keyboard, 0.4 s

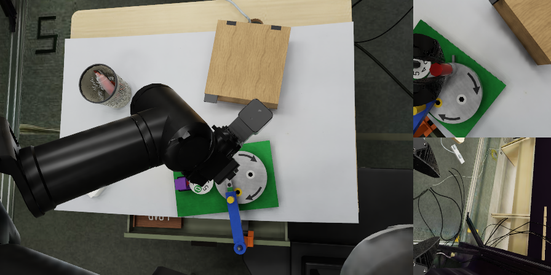R 560 670 323, -20 57 80, 97 0 24, 92. L -91 770 24, 0 100 0, 69 0 -73, 21. Camera 865, -17 98 10, 99 17 0

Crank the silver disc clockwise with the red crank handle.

L> d34 w9 x15
